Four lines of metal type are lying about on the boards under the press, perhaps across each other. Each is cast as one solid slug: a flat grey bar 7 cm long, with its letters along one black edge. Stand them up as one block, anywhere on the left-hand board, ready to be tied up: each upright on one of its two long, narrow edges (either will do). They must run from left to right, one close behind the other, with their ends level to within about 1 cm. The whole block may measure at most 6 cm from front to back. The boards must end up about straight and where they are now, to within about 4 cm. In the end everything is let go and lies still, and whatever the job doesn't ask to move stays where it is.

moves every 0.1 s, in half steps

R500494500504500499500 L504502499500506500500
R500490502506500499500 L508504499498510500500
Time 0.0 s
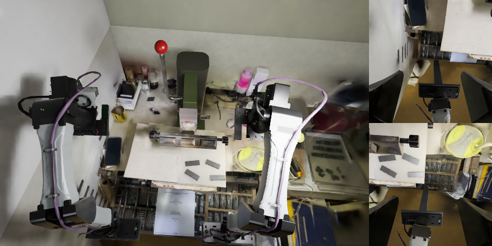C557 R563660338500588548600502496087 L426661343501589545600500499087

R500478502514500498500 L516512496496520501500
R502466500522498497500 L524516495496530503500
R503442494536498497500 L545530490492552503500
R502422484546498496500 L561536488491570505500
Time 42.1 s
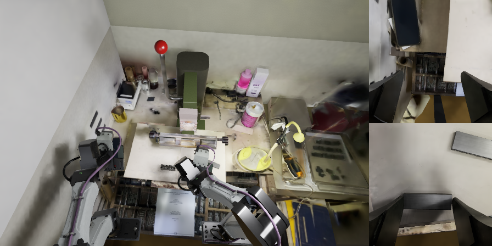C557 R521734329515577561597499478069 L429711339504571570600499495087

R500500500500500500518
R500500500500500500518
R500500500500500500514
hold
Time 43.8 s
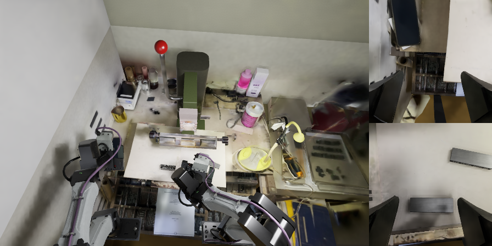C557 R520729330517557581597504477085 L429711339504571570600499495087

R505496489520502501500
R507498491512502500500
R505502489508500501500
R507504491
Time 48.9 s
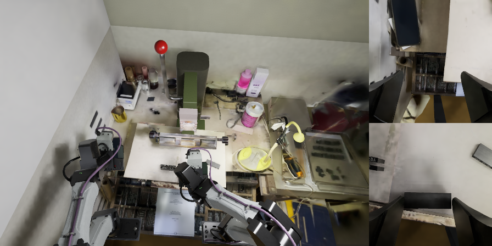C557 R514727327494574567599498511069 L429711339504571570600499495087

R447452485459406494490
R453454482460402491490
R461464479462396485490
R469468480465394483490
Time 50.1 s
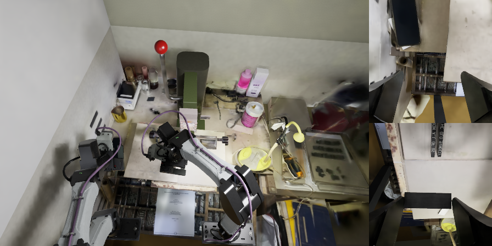C557 R501712331485599506503494600069 L429711339504571570600499495087

R485496512508386453490
R480498519516386451490
R470504520528390454490
R459508524536392457490
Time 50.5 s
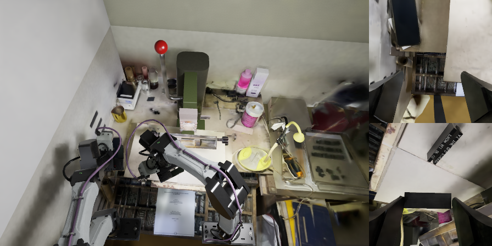C557 R495712332503599513449490586069 L429711339504571570600499495087

R452516519545396464490
R448528515550402467490
R450530505551410475490
R442518504555414486490
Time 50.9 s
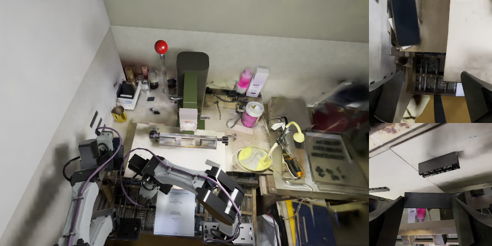C557 R490720329511594533413493549069 L429711339504571570600499495087

R448510501550426495490
R453506498545436502490
R462506499537450503490
R471510498531458502490
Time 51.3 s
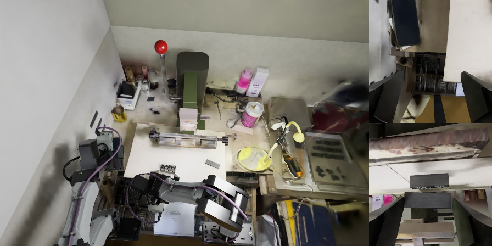C557 R487727325503587549402494518069 L429711339504571570600499495087

R480508501522470501490
R486508502518478502490
R493504505512486500490
R499506504508492499490
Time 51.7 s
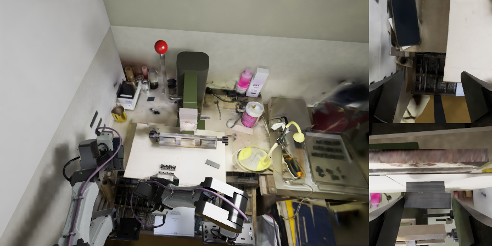C557 R486730324500585553400495508069 L429711339504571570600499495087

R501504504506494499490
R501504504506496499490
R503504504506496497490
R503502504506496497490
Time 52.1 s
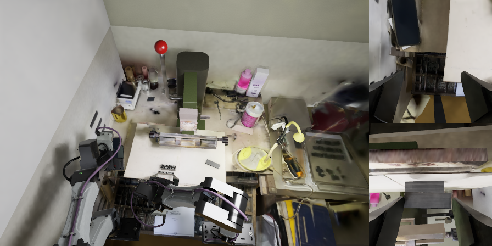C557 R486730324500584554400495508069 L429711339504571570600499495087

R503504504504496497490
R502504502504496497490
R502504502
hold
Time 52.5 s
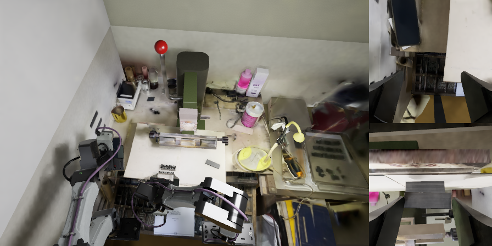C557 R486730325500584555400495507069 L429711339504571570600499495087

hold
hold
hold
hold
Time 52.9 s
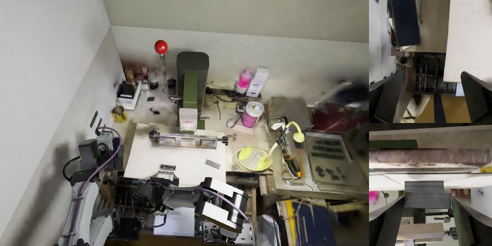C557 R486730325499583555400495506069 L429711339504571570600499495087

hold
R502502502
R503504506
R506508513500504500490
R507510519500506500490
R509516523498508498490
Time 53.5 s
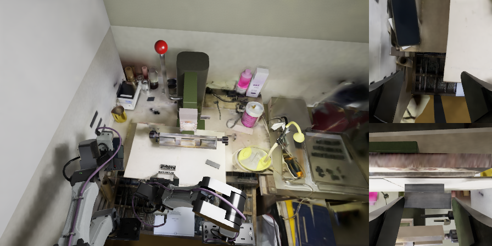C557 R486732326501583555400497506069 L429711339504571570600499495087

R511518525497510496490
R505516520497508496490
R498510516498506498490
R490502515
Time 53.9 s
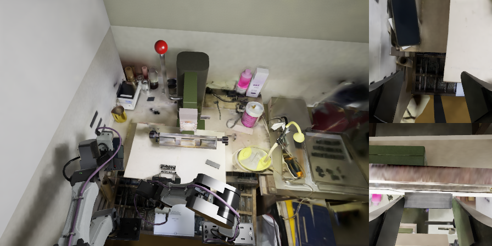C557 R489735327506584554400501509069 L429711339504571570600499495087

R490500514
R491500511
R493500509
R495500507
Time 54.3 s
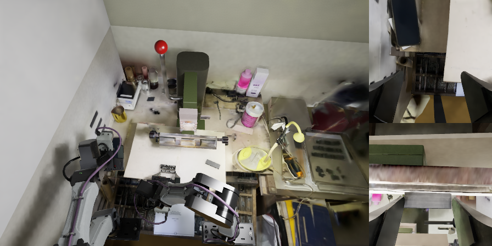C557 R488736328506583555400501510069 L429711339504571570600499495087

R495500507
R495500505
R494500501
R496500499
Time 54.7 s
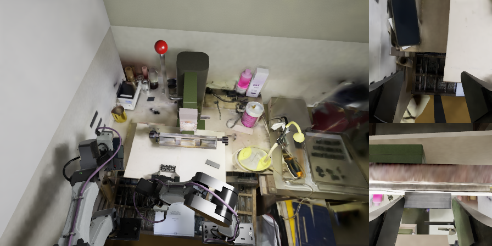C557 R488736329506584555401500511069 L429711339504571570600499495087

hold
hold
hold
R498500498498500500518
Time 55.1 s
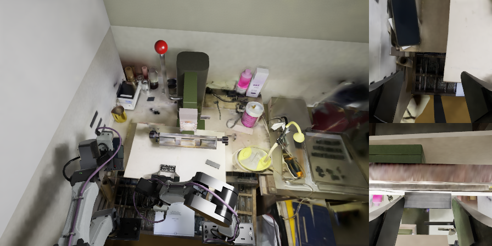C557 R488736329505584554401499511071 L429711339504571570600499495087

R500500498498500500518
R500500498500500498514
R504500497
R506500499
R506500499
R505498495
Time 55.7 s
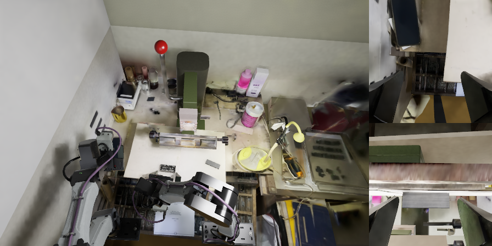C557 R487735329505584554401499510085 L429711339504571570600499495087

R503496492500498498500
R507494481
R510490470496498501500
R521486459490504499500
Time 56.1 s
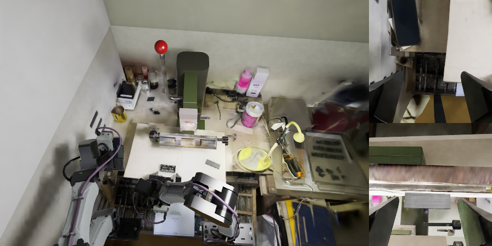C557 R487736328506585553400500510085 L429711339504571570600499495087

R530480452484512500500
R543474446472528500500
R551468445462542501500
R543454448453560508500
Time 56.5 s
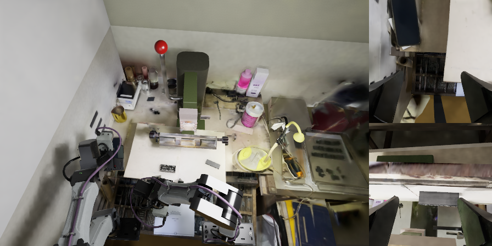C557 R491733322511590543402503518085 L429711339504571570600499495087

R541446448448574515500
R539442458444588522500
R537444459443594528500
R530448466446600536500
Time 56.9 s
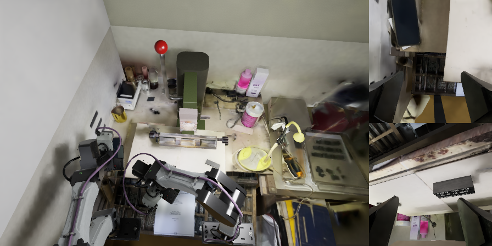C557 R493725321509599513419500558085 L429711339504571570600499495087

R520450469449602541500
R508454483458606550500
R495454493465608555500
R491456505476608560500
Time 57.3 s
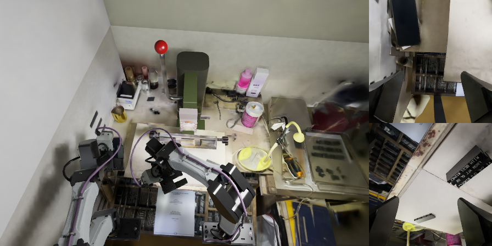C557 R497720322493600496454500589085 L429711339504571570600499495087

R484458516485608565500
R485466526495606565500
R492474529499606565500
R493476537507602564500
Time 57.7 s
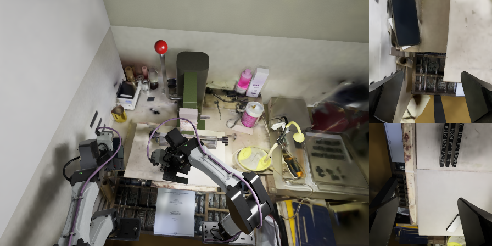C557 R502716326465594506515500599085 L429711339504571570600499495087

R494474545515600563500
R497470553524596561500
R502466558530596560500
R513464567538596555500
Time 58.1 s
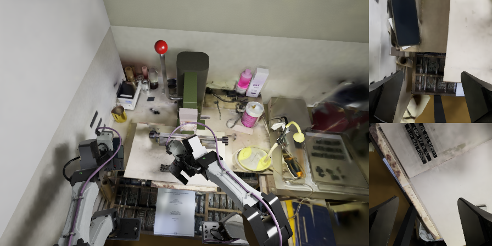C557 R506717329454583532559502580085 L429711339504571570600499495087

R522462574545598552500
R535460576553598547500
R545458577557600545500
R553454576560598542500
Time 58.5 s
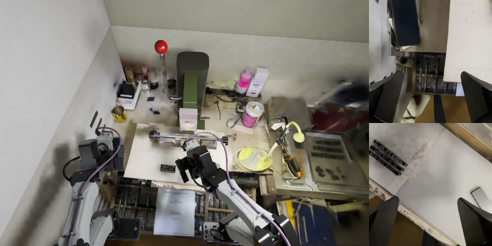C557 R514718334466569564589501546085 L429711339504571570600499495087

R556452573564594540500
R560454567563590536500
R561452560565586534500
R564456554565584530500
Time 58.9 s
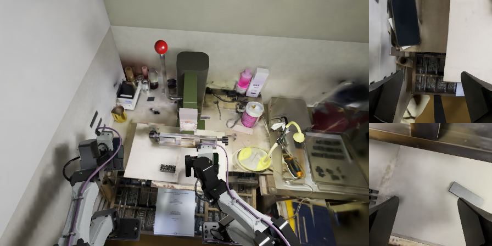C557 R524719339493551586600502507085 L429711339504571570600499495087

R569462547560580526500
R570480537551572521500
R569488529545564518500
R559494520536552513500
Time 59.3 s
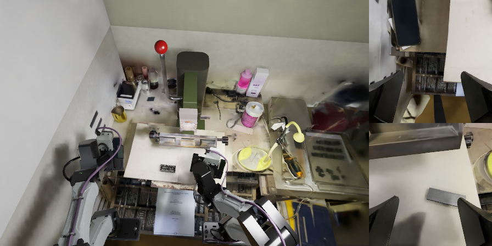C557 R533723342518540590598503479085 L429711339504571570600499495087

R552494513530544512500
R540492511525532509500
R535496505519526507500
R531498502515520506500
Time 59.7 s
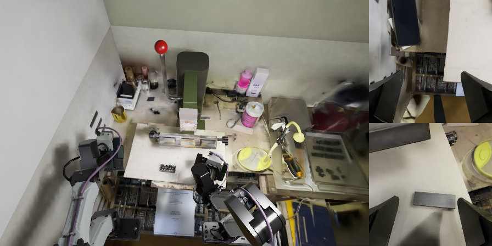C557 R539728343533536587593502464085 L429711339504571570600499495087

R524496501515516506500
R518490502515512506500
R512486502515510506500
R510482503515508508500
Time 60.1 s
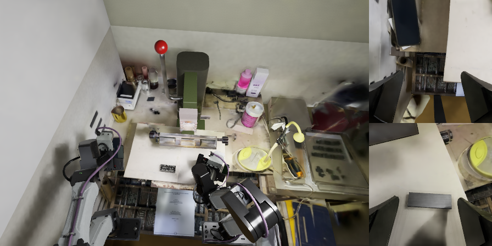C557 R541729342536535586592501461085 L429711339504571570600499495087

R508482503513508508500
R508484501513508508500
R508484501513508506500
R506484501513506506500
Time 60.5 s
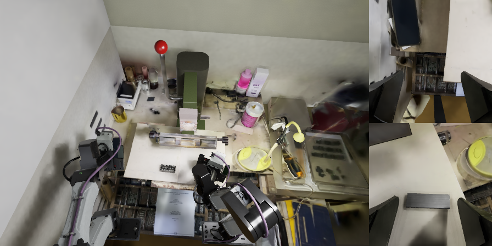C557 R542729342537534586591503459085 L429711339504571570600499495087

R503484504511504507500
R501488506507502505500
R499490504
R498492502
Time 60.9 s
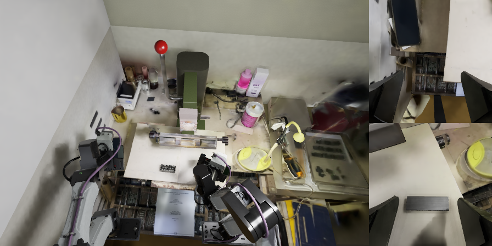C557 R542727343538532587591506458085 L429711339504571570600499495087

R496496503
R498500500
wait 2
R498506500
R498508500495498497500
R498514502494498497500
R496520503491498495500
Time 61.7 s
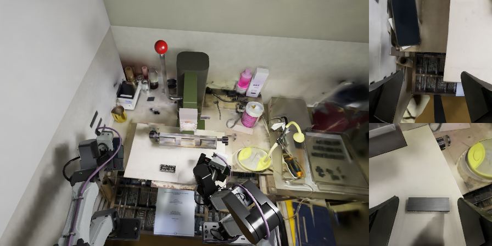C557 R542727343538531587590507458085 L429711339504571570600499495087

R497528505489498493500
R495528507489498491500
R493522509491498493500
R491514511494498497500
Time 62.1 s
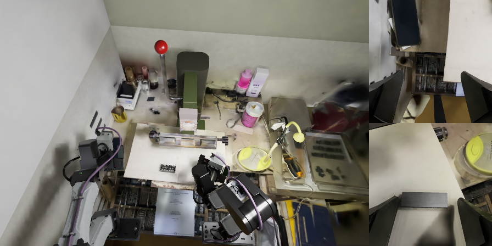C557 R543732342539535585591501458085 L429711339504571570600499495087

R491510511
R493510511495498497500
R493508509
R493504509
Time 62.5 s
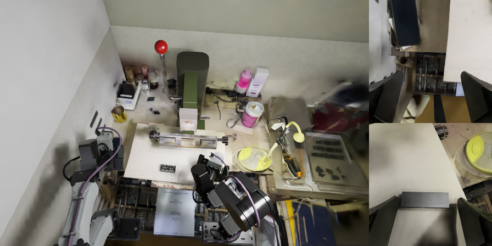C557 R543732342540536584591499458085 L429711339504571570600499495087

R493502509
R495504507
R495504507
R495504507
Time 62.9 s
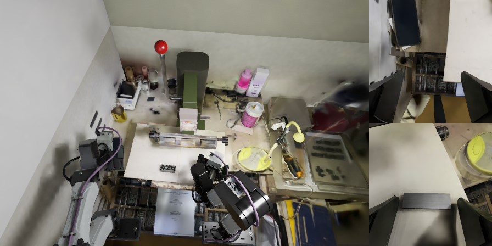C557 R542733343540536584591499458085 L429711339504571570600499495087

R497502505
hold
hold
hold
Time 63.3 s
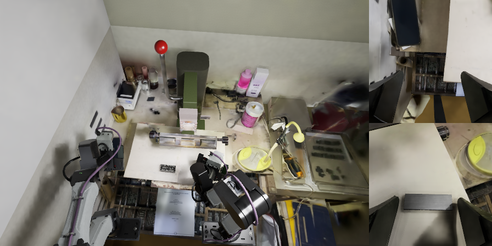C557 R542733343540536584591499458085 L429711339504571570600499495087

R500502500498500500473
R500502500498500500473
R500502500500500500483
R500502498500500500490
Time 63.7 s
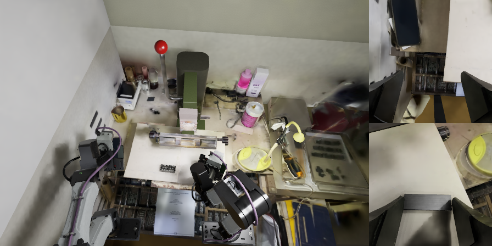C557 R542733344539536584591499458069 L429711339504571570600499495087

R500502498500500500490
R500502498498500500490
R499502496
R499502494496496501490
R495502491494494499490
R492502487490490499490
R483504478482480500490
R476506471474472500490
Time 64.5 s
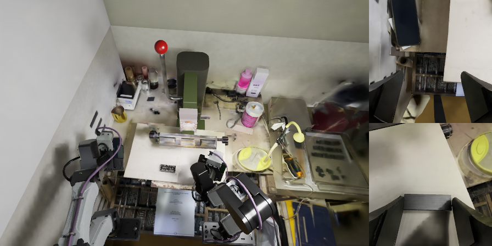C557 R540732343535540585593499462069 L429711339504571570600499495087

R465502462466460501490
R456500458460450501490
R444488457458442502490
R436480460458436502490
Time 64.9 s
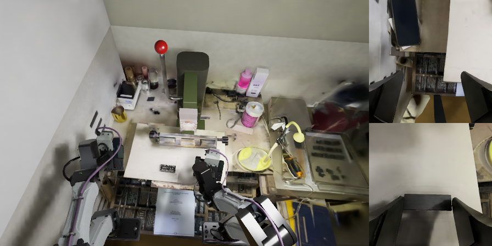C557 R535730339518552584598497481069 L429711339504571570600499495087

R432474457458428500490
R431470453457422498490
R431468451457416496490
R430462449458412492490
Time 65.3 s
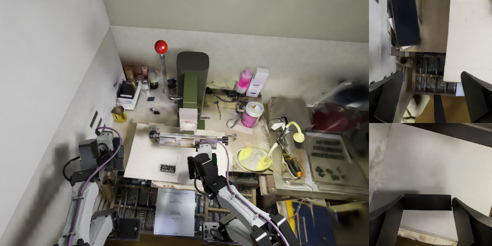C557 R524723335487568572598498520069 L429711339504571570600499495087

R436462448460406487490
R440464448462402485490
R451474450463402477490
R459480449464400473490
